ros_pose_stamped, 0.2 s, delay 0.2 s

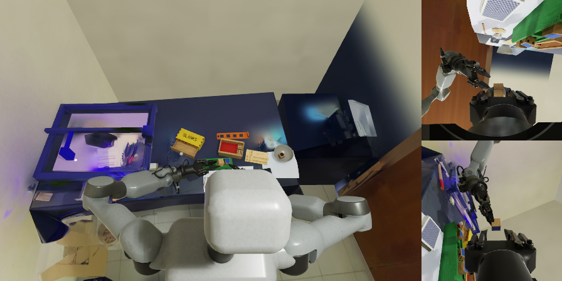R 425 -65 188, 57 81 13, 20 -30 93, 44. L 445 -9 190, 21 -98 1, 97 20 -14, 27. Camera -87 24 1347, 50 0 -86, -1 -100 -1
right_pose: {position: {x: 0.4245, y: -0.0652, z: 0.1879}, orientation: {x: 0.303, y: 0.584, z: 0.746, w: 0.104}}
right_gripper: {position: 0.0443}
left_pose: {position: {x: 0.4454, y: -0.0088, z: 0.1905}, orientation: {x: 0.404, y: 0.575, z: -0.484, w: 0.521}}
left_gripper: {position: 0.0273}

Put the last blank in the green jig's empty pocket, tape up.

right_pose: {position: {x: 0.4425, y: -0.0370, z: 0.1956}, orientation: {x: 0.301, y: 0.583, z: 0.747, w: 0.104}}
right_gripper: {position: 0.0452}
left_pose: {position: {x: 0.4460, y: -0.0088, z: 0.1913}, orientation: {x: 0.403, y: 0.575, z: -0.484, w: 0.522}}
left_gripper: {position: 0.0000}
